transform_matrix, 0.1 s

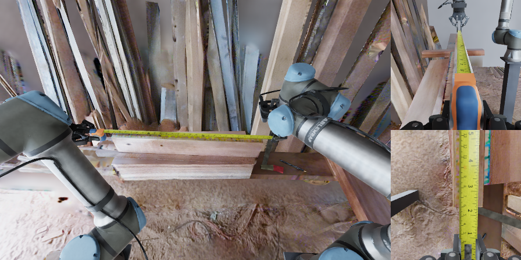R 445 -262 343, 0 -2 -100, 100 -2 0, 19. L 463 492 297, -2 -99 -16, -100 2 0, 35. Camera -86 39 994, 65 3 -76, 4 -100 0
right matrix: 0.016 1.000 -0.003 0.445 1.000 -0.016 -0.016 -0.262 -0.016 -0.003 -1.000 0.343; gripper: 0.019
left matrix: 0.001 -1.000 -0.020 0.463 -0.161 0.020 -0.987 0.492 0.987 0.004 -0.161 0.297; gripper: 0.035

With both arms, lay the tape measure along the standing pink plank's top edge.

right matrix: 0.022 1.000 -0.004 0.444 1.000 -0.022 -0.022 -0.262 -0.022 -0.004 -1.000 0.338; gripper: 0.000
left matrix: 0.001 -1.000 -0.021 0.463 -0.158 0.021 -0.987 0.491 0.987 0.005 -0.158 0.291; gripper: 0.000
